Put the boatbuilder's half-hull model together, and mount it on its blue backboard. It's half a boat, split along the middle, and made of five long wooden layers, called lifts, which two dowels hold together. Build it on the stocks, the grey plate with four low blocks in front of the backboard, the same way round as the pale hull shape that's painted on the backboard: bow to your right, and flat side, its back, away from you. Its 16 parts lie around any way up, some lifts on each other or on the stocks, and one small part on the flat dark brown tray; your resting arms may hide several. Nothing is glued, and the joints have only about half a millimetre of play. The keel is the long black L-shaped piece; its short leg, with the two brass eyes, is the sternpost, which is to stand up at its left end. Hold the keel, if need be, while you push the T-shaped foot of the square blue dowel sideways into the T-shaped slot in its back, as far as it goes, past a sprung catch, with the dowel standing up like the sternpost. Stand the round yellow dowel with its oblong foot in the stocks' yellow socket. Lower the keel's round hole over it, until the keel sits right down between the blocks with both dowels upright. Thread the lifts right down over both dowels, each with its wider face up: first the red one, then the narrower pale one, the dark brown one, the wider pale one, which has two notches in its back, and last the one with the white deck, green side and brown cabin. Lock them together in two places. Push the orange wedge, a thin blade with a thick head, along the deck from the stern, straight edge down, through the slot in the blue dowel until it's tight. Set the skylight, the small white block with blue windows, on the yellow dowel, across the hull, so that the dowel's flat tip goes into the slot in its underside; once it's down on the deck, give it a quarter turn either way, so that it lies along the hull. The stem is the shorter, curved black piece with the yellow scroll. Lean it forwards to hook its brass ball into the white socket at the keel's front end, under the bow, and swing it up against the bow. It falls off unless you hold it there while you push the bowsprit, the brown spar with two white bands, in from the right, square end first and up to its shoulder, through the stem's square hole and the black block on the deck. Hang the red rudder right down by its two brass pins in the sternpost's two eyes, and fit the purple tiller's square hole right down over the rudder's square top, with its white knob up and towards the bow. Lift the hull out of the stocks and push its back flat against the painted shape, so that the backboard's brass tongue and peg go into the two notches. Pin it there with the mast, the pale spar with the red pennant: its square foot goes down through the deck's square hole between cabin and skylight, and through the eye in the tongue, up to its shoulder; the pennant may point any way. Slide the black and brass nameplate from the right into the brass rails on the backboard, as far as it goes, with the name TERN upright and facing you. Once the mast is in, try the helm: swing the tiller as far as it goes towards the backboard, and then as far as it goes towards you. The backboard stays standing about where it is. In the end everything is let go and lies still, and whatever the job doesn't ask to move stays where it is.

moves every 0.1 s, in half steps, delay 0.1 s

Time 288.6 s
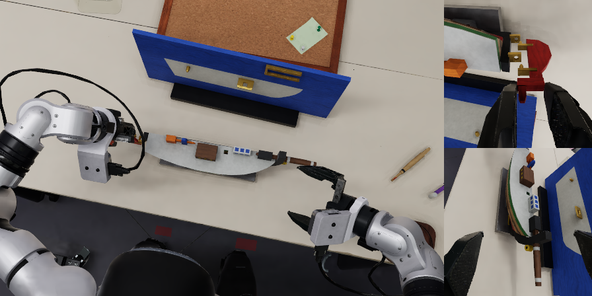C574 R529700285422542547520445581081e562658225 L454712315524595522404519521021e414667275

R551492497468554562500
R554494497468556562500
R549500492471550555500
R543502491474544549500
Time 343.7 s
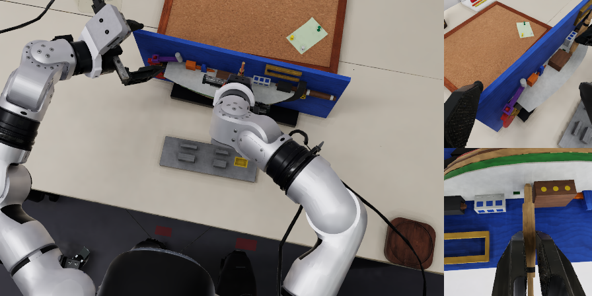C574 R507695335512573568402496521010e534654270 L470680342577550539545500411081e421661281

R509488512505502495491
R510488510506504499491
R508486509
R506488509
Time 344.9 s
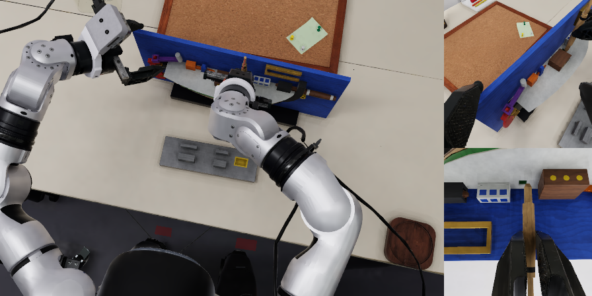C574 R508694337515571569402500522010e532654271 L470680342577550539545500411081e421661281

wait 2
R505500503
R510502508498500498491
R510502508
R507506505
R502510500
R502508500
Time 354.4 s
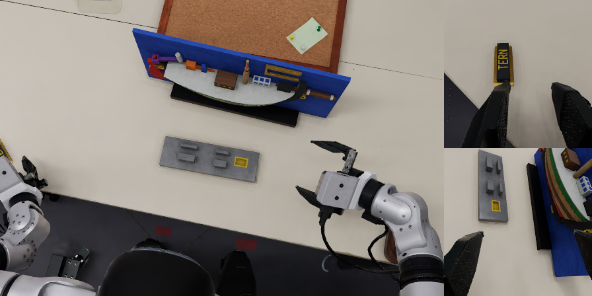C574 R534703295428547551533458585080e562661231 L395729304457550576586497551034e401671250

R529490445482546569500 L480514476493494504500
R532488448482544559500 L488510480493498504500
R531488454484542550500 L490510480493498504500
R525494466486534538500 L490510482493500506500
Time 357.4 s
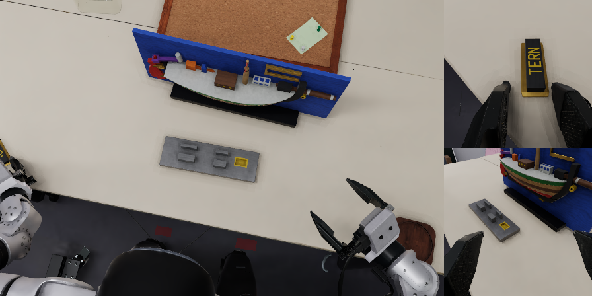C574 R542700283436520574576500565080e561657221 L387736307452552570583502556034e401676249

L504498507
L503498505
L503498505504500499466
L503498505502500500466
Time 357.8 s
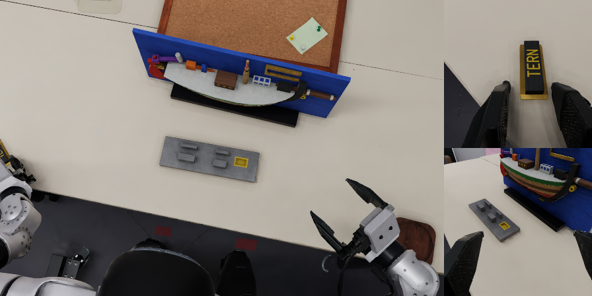C574 R542700283436520574576500565080e561657221 L387736307452552571583501555027e401677249

L501498504502500500480
L500498502502500500486
L500498502502500500486
L500500500500500500486
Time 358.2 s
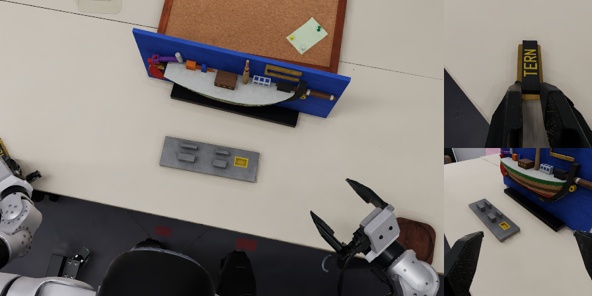C574 R542700283436520574576500565080e561657222 L387736308452551571583501555015e401677249

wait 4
R489504504500502510460 L500492498
R475508509498504521460 L500486498
R461512517499506533463 L510474498503506503490
R453512518498506539483 L518468500504508507490
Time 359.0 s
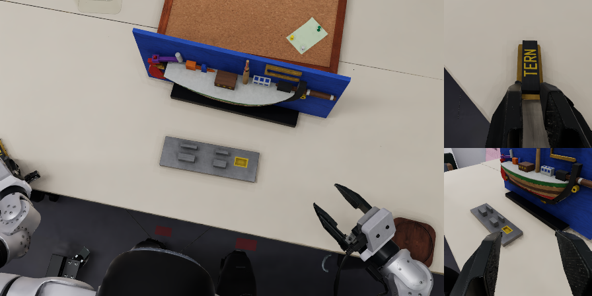C574 R540701284436515575577506564042e561659222 L387735307453551572584501555014e401675249

R439508519495510554494 L531456502505516513490
R428504519491514563500 L539450502506520517490
R422496517486518570500 L576452500517534531490
R417492516484516571500 L608454506528544543490
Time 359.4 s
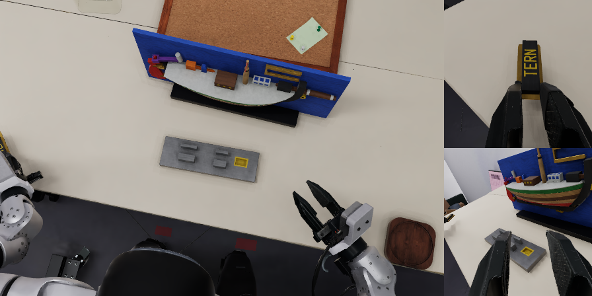C574 R529702287440498580575534557031e562667226 L392727308455544578588508547014e401672249

R417488514482514571500 L635458502536554552490
R415488514481512572500 L642454496539554557490
R421486515480514570500 L643456490538552561490
R422486517481512572500 L647458489538550563490
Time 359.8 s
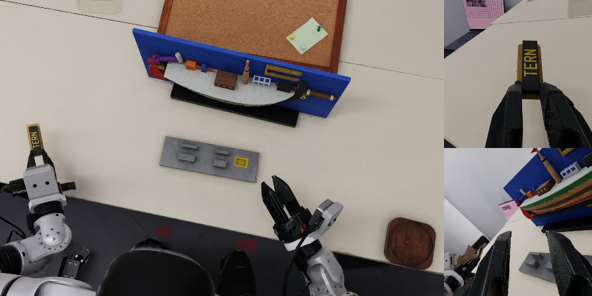C574 R515701290453485587558569543031e561678229 L413720308470515594593528525014e402681248

R433484512483508563500 L646460485538548565490e524560489
R443484510485506556500 L648460483538544565490e526560488
R460484506490504541500 L644452484543540567490
R466484503494502530500e476540493 L644448486545540566490
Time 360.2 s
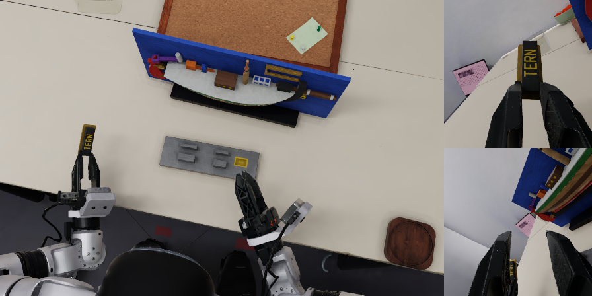C574 R504700293466481592531590530031e556691233 L438714306498487599581558509014e407691248

R484486501499500516500e487522486 L647454479543540567490
R484480499504496509500 L650460474540540565490
R487476499509494504500 L651462472542540565490e540530532
R487482497507496503500 L653462469542538563490e544524542
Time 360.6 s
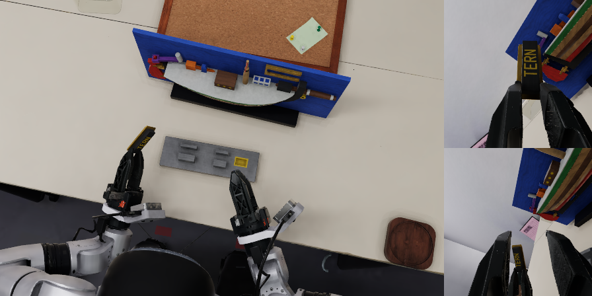C574 R503701294470482594524594525031e553695231 L463706305531468589554583511014e413697253

R489482496507496503500 L635464471541532557490
R489482496507496503500 L617466473537526549490
R491484496505496503500e497506484 L585478476526518535490
R493490497e496506482 L563482478517514523490
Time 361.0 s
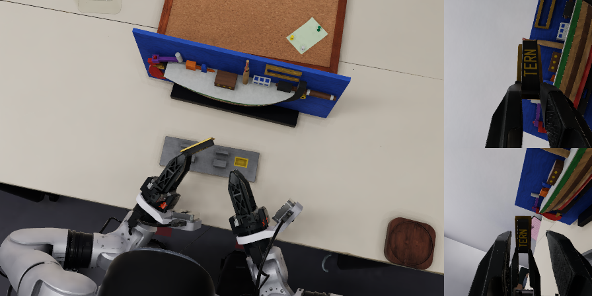C574 R502700293469481593523594527031e553695231 L486702301559465572526593524014e419699261

R496494499 L534488485508508510490
R496494501 L518488488504506501490
L508488490
L509486492
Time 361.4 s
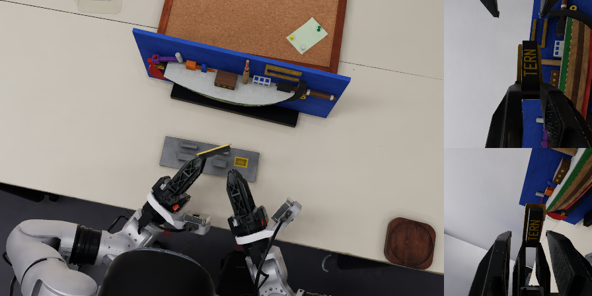C574 R501698293468479593522593529031e553696230 L491701300565467568518594528014e422699264

L509486492
L509488492
L505490493
L503494495
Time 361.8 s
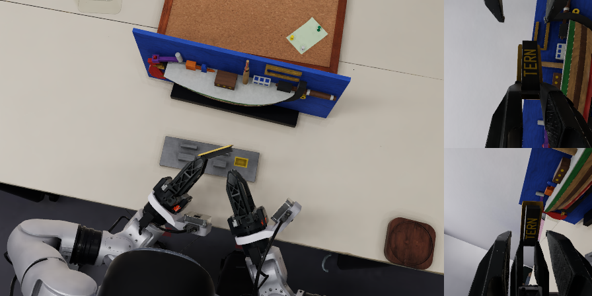C574 R501698293469479593522593528031e553696229 L491701299565466568520594528014e422699264

L502494498
hold
hold
hold
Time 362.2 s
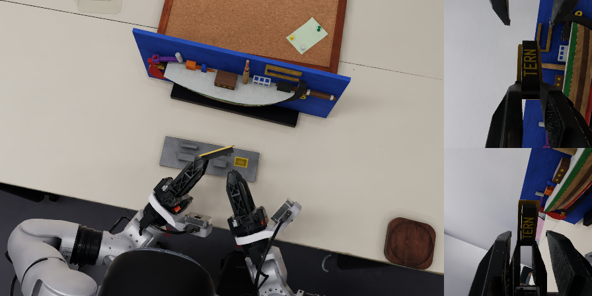C574 R501698293469479593522593528031e552696230 L492700299565465567521594529014e423699264

hold
R499498515498502502500
R497496525497504505500
R496498529495504507500
R502504520495504503500
R502504518
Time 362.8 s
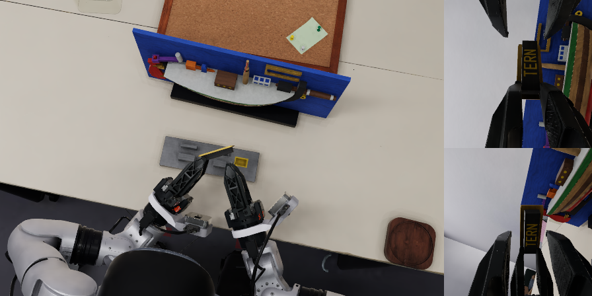C574 R500697296470479593519594527031e551698231 L492700299565465567521594529014e423699265

R500502518e493508497
R498500521e491512496
R499500515
R497494515
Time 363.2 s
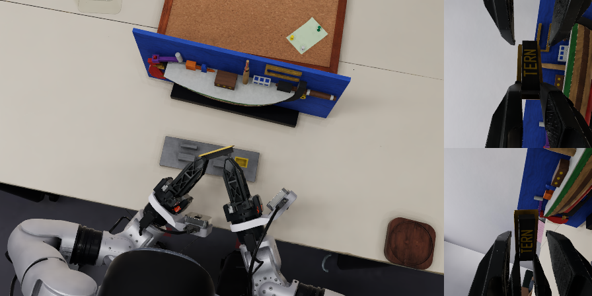C574 R500697299471481594519595525031e550699231 L492700299565465567521594529014e423699265

R497498517
R499498515
R502500508
R503502505e496504493
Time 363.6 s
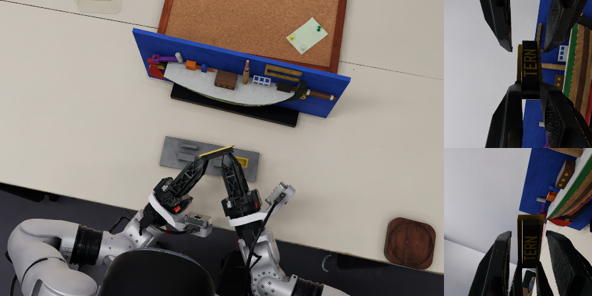C574 R499697301471480593519594527031e549699232 L492700299565465567521594529014e423699265

R503502503e496504493
R501500504
R501498504502500500469
R500500502500500500469
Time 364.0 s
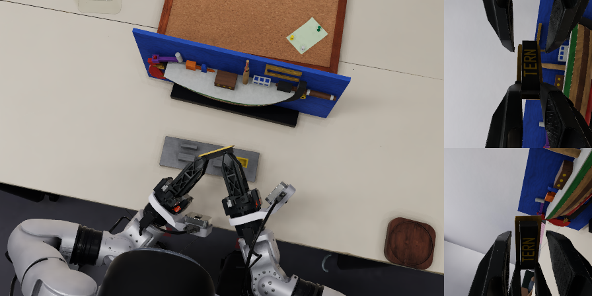C574 R499697301471480594519595526024e549700232 L492700299565465567521594529014e423699265

R500500500498500500483
R500500500498500500486
R500500500498500500486
R500500500500500500486
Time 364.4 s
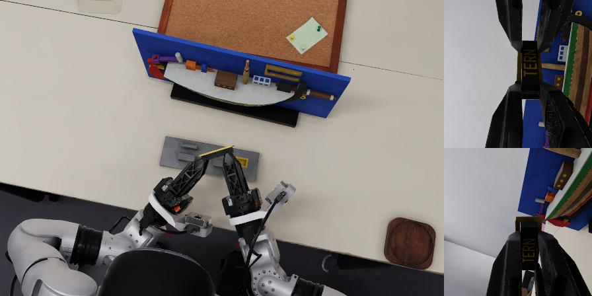C574 R499697301471480594519595526015e549700232 L492700299565465567521594529014e423699265

hold
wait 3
L500500500500500500514
L500500500500500500514
L500502500498500500511
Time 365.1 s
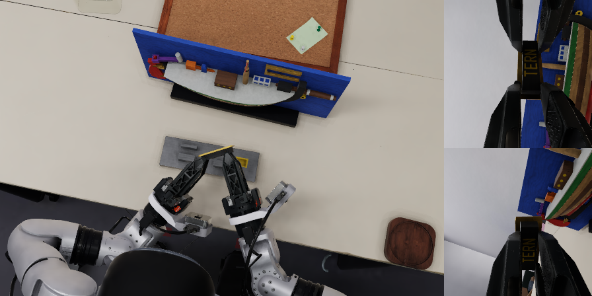C574 R499697301471481594519595526015e549700232 L492700299565465567521593529021e423699265

hold
hold
hold
hold
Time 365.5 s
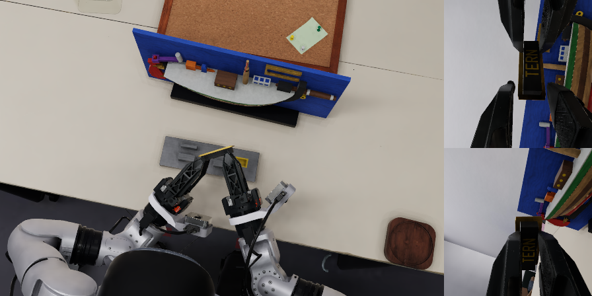C574 R499697301471481594519595525015e549700232 L492699299565465567521593529027e422699264

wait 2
L495504495
L490506490
L482510483
L479510480
L481508479
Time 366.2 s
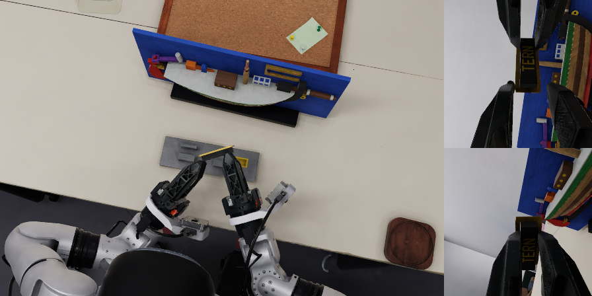C574 R499697301471481594519595526015e549700232 L490701297565466568520594527027e421699263

L486504483
L489504486
L489504486
L489506486
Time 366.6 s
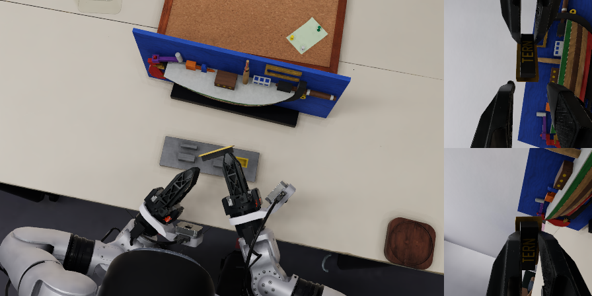C574 R499697301471481594519595526015e549700232 L487702295565466568521594528027e419699261

L489506486
L489506486
L494504489
L499502494
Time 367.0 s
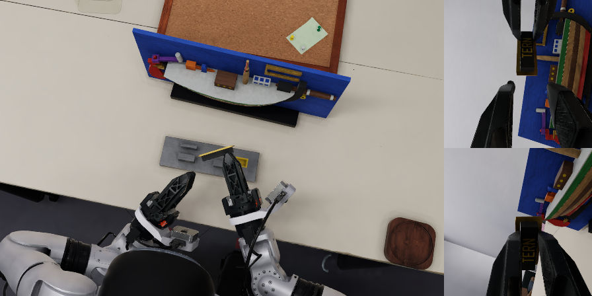C574 R499697301471481594519595526015e549700232 L485703293565465568521594528027e418699260

hold
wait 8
R517498511497506503490
R533496522495514505490
R555496535492522510490 L506500507491502496540
